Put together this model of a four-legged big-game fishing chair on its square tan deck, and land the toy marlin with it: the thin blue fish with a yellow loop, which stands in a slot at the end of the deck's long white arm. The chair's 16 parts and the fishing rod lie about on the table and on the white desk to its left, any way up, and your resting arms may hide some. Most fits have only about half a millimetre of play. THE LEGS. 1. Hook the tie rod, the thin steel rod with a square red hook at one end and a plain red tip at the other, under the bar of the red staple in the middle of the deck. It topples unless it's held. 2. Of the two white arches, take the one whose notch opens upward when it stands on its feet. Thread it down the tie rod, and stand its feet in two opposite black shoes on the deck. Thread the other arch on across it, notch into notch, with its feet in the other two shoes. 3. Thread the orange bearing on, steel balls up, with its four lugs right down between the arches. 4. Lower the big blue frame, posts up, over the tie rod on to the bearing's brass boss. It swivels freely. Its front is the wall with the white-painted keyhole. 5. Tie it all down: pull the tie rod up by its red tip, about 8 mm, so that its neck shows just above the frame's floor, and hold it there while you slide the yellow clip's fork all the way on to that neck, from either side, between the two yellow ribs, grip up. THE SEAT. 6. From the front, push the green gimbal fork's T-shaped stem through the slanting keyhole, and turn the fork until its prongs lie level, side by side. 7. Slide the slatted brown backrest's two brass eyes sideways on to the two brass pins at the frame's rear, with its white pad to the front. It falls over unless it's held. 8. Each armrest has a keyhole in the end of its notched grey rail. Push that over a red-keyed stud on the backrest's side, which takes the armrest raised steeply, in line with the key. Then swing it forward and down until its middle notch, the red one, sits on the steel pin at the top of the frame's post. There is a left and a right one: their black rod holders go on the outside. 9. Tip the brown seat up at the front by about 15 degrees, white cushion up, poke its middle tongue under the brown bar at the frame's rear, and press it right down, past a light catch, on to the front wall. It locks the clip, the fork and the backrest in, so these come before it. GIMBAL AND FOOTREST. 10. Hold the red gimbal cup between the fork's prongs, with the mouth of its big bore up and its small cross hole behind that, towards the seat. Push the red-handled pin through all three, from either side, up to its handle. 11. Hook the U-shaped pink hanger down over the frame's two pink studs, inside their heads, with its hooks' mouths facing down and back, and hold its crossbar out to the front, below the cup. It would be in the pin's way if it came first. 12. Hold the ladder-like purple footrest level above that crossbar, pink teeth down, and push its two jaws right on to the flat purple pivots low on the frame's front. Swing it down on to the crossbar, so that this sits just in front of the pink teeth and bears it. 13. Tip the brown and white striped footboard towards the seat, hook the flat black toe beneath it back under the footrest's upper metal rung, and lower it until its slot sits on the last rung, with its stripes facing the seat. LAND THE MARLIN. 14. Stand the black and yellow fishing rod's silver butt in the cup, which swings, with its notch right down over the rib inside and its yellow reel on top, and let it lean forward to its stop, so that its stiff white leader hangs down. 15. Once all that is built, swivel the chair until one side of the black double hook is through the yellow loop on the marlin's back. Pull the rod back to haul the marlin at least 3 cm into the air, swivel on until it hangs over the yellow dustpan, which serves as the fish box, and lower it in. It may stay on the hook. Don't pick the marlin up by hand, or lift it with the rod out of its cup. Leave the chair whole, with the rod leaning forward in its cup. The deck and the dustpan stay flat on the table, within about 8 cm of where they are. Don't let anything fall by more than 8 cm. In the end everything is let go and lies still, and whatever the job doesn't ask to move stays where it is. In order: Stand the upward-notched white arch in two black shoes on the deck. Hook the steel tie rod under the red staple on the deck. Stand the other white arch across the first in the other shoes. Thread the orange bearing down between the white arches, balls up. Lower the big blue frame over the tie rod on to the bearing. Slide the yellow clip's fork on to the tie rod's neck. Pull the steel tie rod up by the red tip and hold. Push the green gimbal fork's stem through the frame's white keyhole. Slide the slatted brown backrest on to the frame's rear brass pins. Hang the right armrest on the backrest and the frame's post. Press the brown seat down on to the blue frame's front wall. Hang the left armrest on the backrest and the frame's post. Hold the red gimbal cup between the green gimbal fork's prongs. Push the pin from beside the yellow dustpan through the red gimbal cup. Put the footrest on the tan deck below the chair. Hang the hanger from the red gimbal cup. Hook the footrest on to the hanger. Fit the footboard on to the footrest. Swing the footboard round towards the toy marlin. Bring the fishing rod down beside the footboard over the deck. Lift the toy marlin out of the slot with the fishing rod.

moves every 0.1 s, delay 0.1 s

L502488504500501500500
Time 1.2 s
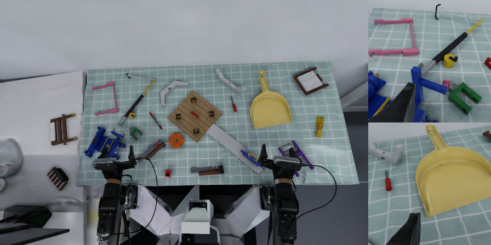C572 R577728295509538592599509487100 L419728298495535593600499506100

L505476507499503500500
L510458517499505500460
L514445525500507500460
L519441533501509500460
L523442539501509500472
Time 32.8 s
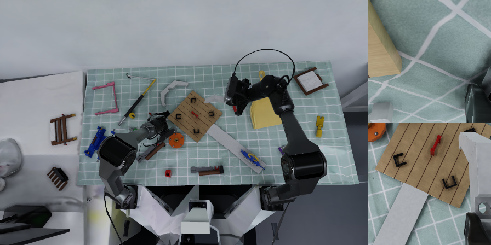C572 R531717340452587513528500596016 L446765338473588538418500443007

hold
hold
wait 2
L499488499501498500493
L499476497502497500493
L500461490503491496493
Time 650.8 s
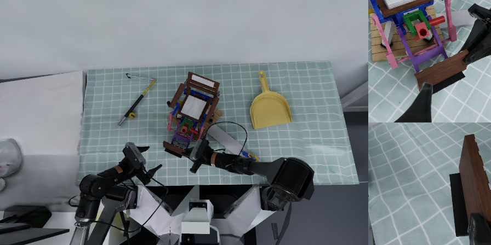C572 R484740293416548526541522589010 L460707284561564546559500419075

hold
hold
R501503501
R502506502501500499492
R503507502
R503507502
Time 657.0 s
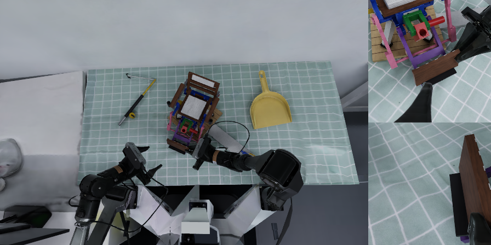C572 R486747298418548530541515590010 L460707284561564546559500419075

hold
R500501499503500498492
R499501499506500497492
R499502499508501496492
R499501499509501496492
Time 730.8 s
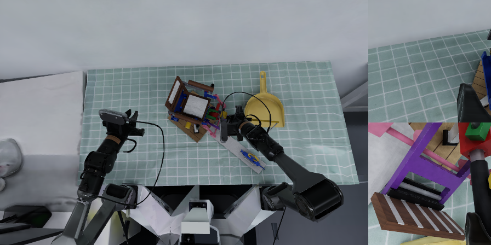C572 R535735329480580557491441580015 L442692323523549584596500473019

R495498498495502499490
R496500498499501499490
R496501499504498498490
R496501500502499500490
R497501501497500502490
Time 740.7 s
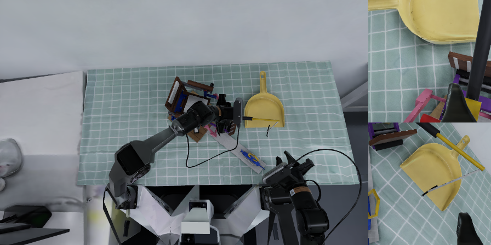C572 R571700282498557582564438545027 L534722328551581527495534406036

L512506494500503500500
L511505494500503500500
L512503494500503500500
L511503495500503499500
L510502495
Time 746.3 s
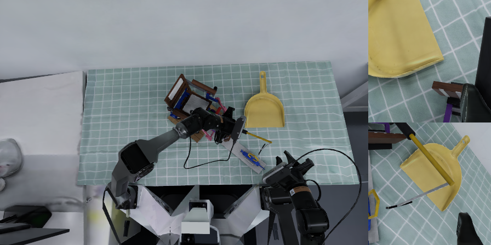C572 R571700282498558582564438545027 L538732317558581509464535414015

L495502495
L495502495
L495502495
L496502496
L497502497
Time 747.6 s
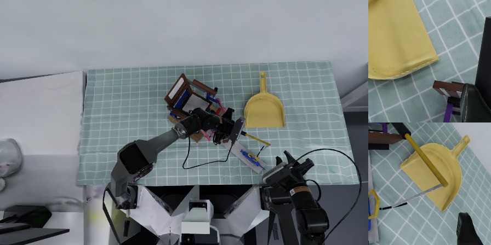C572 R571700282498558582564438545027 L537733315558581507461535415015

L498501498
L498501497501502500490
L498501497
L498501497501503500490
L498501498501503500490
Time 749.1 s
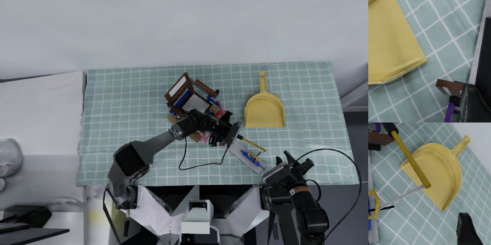C572 R571700282498558582564438545027 L534732312558581502455534417015

L500500501
L500499502500500498490
L500497502499500497490
L499496502498500496490
L499496501497500496490
L499495501497501496490
L498495501496501495490
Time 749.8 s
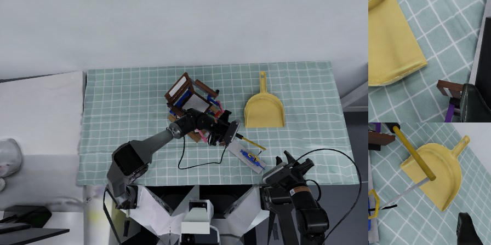C572 R571700282498558582564438545027 L534731312562578499457533416015

L498494501496501494490
L497493502495501493490
L497493502495501493490
L497492502494501493490
L497492502494500492490
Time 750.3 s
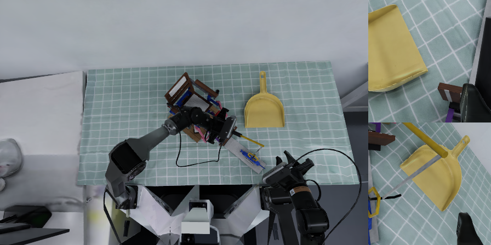C572 R571700282498558582564438545027 L533728313569572493459531414015

L497492502494500492490
L497492502494500492490
L497493502495501493490
L497494502495501494490
L498495501496501495490
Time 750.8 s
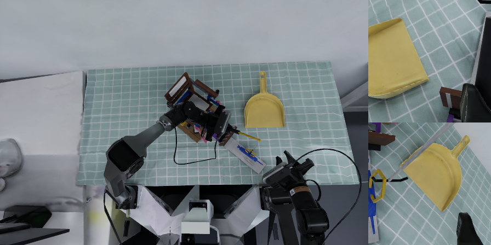C572 R571700282498558582564438545027 L531725314576564488462528412015

L498495501496500495490
L498496502497500496490
L499497502497500496490
L499498501498501497490
hold
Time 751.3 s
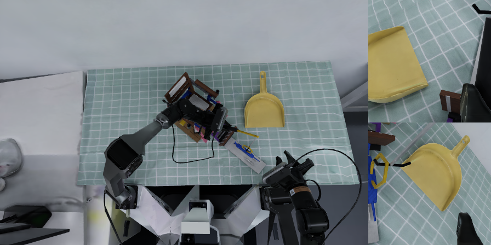C572 R571700282498558582564438545027 L530723314579559485464525410015

hold
hold
L501501501
L501501501
hold
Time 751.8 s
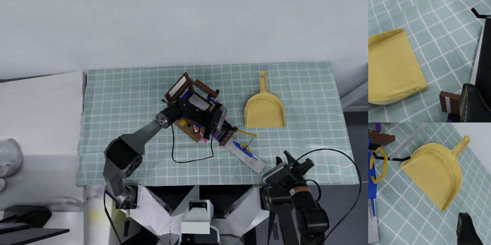C572 R571700282498558582564438545027 L530723314579559484463525410015

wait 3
L502500501500499500490
L503500503500498501490
L504500505500496501490
L505500508500494500490
L507500511501492500490
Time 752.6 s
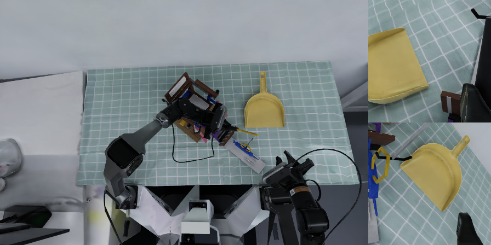C572 R571700282498558582564438545027 L531724315580559485465524409015

L508500513501491500490
L510500515501488500490
L511500518502487500490
L512500520502486500490
L511500521502486500490
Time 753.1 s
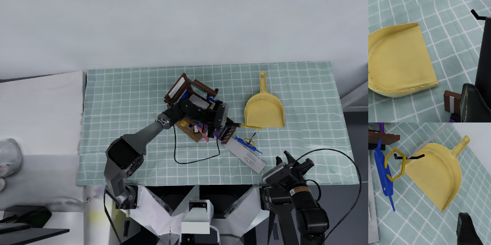C572 R571700282498558582564438545027 L534724319581559495477523405015

L511500522502486500490
L510500522502486500490
L509500522503486501490
L509500522503486501490
L508500522503486501490
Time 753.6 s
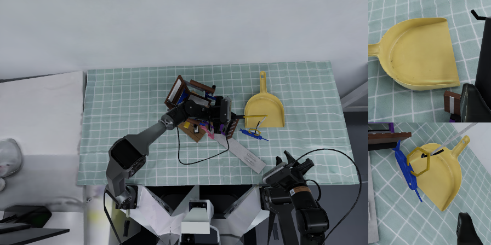C572 R571700282498558582564438545027 L537723326580559509494522403015

L507500523503486501490
L506500523503486501490
L505500523504487502490
L504500517504490501490
L503500516504492501490
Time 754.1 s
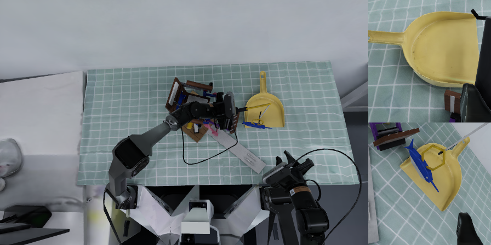C572 R571700282498558582564438545027 L539724332577560521509522403015

L503500515504492501490
L502499514503493501490
L502500513504493502490
L503500513504494502490
L503500514504494502490
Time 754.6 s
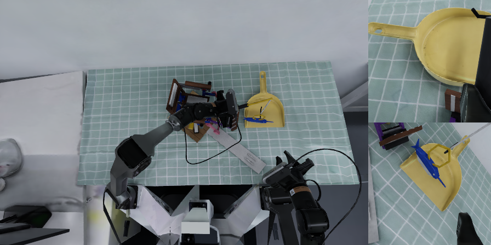C572 R571700282498558582564438545027 L540724336574562527516523404015

L502500514504494502490
L502500513504494502490
L502500512504495502490
L501499510504496501490
L500499508504497500490
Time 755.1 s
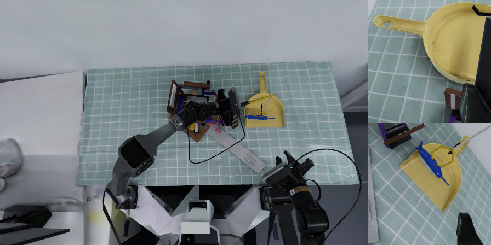C572 R571700282498558582564438545027 L541725338570564531521524405015

L500499507504498500490
L500499507504499500490
L500499506504499500490
L500498506503499500490
L500499504
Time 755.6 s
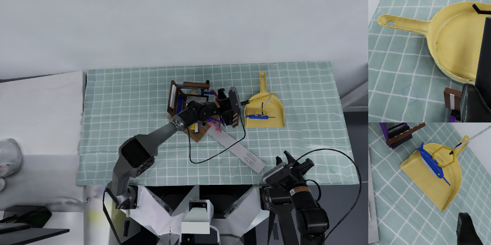C572 R571700282498558582564438545027 L541725339570564533522525406015

L500499502
hold
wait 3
L500500501
L501501501499500501490
L501501502
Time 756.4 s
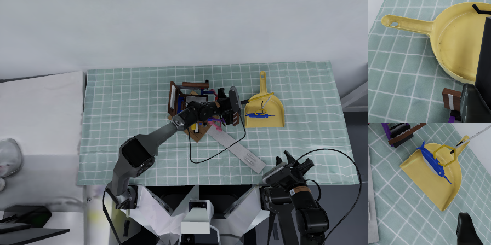C572 R571700282498558582564438545027 L541725340569563534522526406015

L501501501499500502490
L501502499
L501502498499500503490
L501502498499500503490
L502503498499500503490
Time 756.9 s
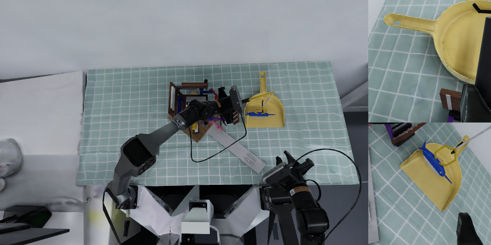C572 R571700282498558582564438545027 L542726341568565535523527407015

L502503498499500503490
L501503498499500504490
L502503497499500504490
L502504497499500504490
L502504498499500505490
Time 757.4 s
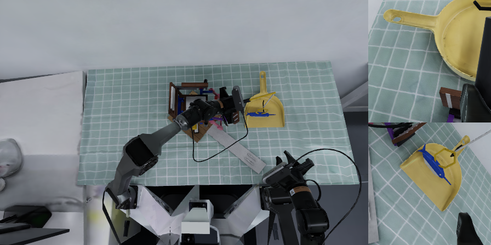C572 R571700282498558582565438545027 L542726342565567536523529407015

L502504498498500505490
L502504498498500505490
L502504498499500505490
L502504499499499505490
L502505500499498505490
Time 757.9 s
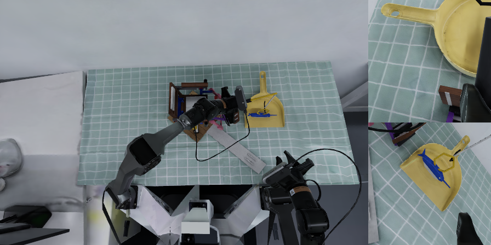C572 R571700282498558582565438545027 L543728342560571536521530407015

L501504502499497505490
L501504503499497505490
L501504503499497505490
L500504504499496505490
L500503504499496504490
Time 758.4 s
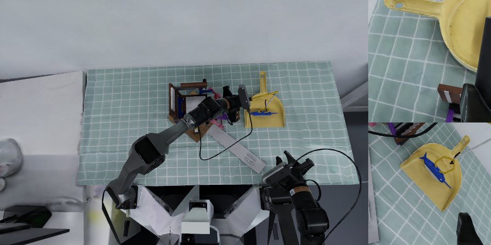C572 R571700282498557582565438545027 L544729344554574539524531408015

L500503505499495503490
L500503504499496504490
L500504503498497505490
L500505500498498506490
L501505498499499506490
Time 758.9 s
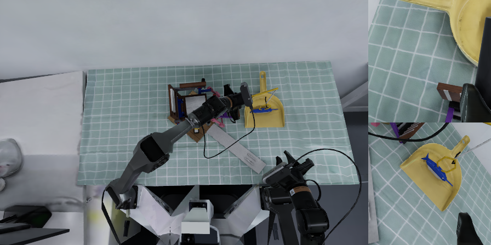C572 R571700282498558582565438545027 L544730347548577541527532409015

L501505497499500506490
L501505497499500506490
L500505497499500505490
L500504497499500505490
L500503497499500504490
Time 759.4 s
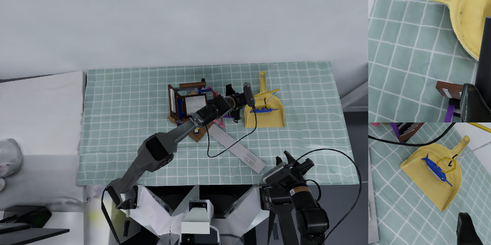C572 R571700282498558582565438545027 L545732347544580541525533409015

L499503497499500503490
L499502497
L499501497
L499501497
L499501497
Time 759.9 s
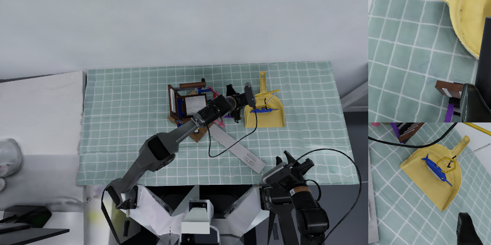C572 R571700282498557582565438545027 L545732347542581541524534409015

L499501498
L499501498
L499501498
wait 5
L499500499499500500514
L500500499499500500514
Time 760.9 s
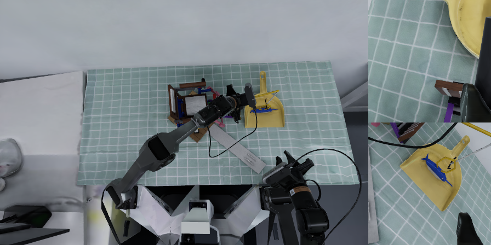C572 R571700282498557582565438545027 L545733347542581541524534409015

L500500499499500500511
L501498501
L503497502
L503497502
L501492500
L500487499502500499500
L494478494
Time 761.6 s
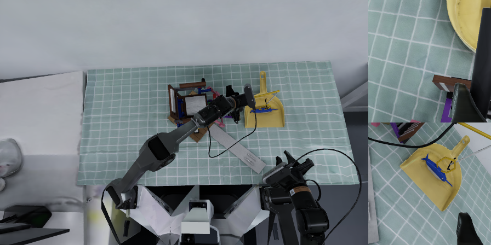C572 R571700282498557582565438545027 L544733346540582540524533409027

L490470488
L486469485501498498500
L484471484500496498500
L476469481500492495500
L470464478500488492500
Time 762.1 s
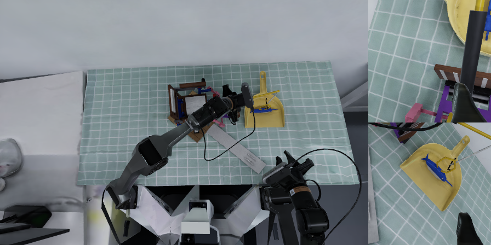C572 R571700282498557582565438545027 L538721341541581542529532410027

L468465476500487490500
L469468477500488489500
L472475479500489490500
L471481479500490490500
L470484477499490489500
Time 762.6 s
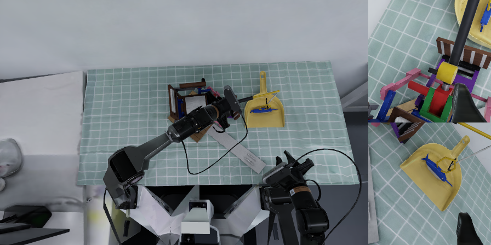C572 R571700282498557582565438545027 L526710332543577548546527416027

L470486477499491489500
L470489476499491488500
L469492475499492488500
L469494475499493489500
L470497476498493489500
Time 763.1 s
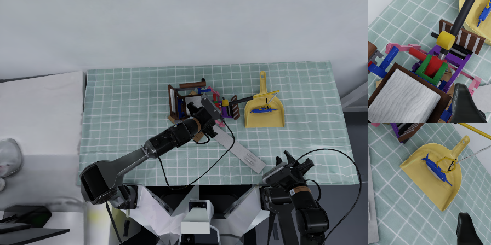C572 R571700282498557582565438545027 L512705323546572552561517423027

L474500477498494490500
L478502480498495491500
L482502483499497493500
L488501489500498495500
L491501491500499496500
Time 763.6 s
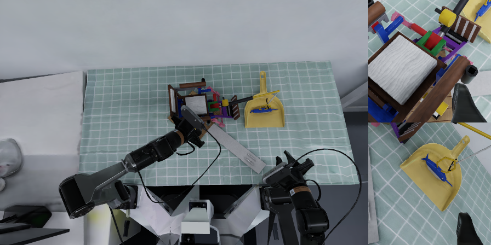C572 R571700282498557582565438545027 L500705314550568554569506428027

L493502492500499496500
L493502492500500496500
L494502492500500497500
L494502493
L494502493500500497500
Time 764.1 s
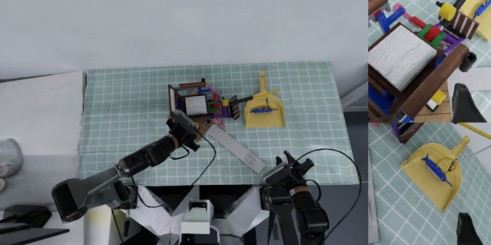C572 R571700282498557582565438545027 L497706311552566554571502429027

L495503494
L496502495500500498500
L498501497
L500500498
hold
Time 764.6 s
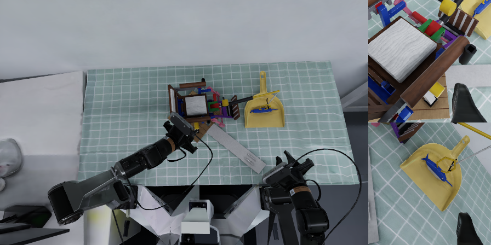C572 R571700282498557582565438545027 L495706310553566554572500430027

hold
hold
hold
hold
hold
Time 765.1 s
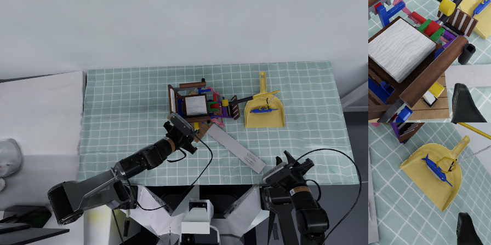C572 R571700282498557582565438545027 L496707310553565554571500430027

hold
hold
hold
hold
hold
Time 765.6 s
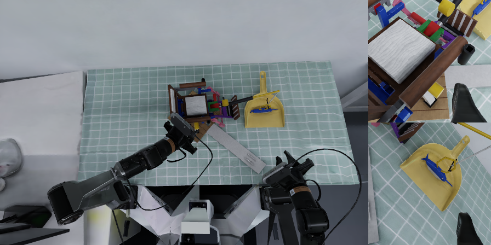C572 R571700282498557582565438545027 L496707310553565554571500430027

hold
hold
hold
hold
hold
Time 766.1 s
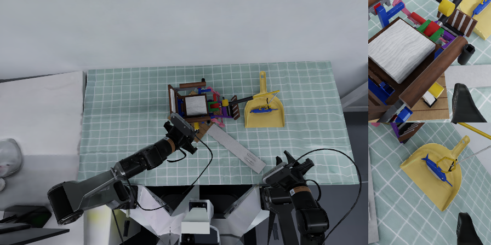C572 R571700282498557582565438545027 L496707310553565554571500430027

hold
hold
hold
hold
hold
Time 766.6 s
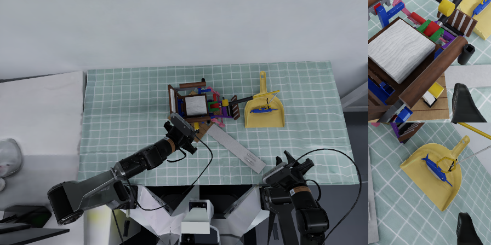C572 R571700282498557582565438545027 L496707309553565554571500430027

done
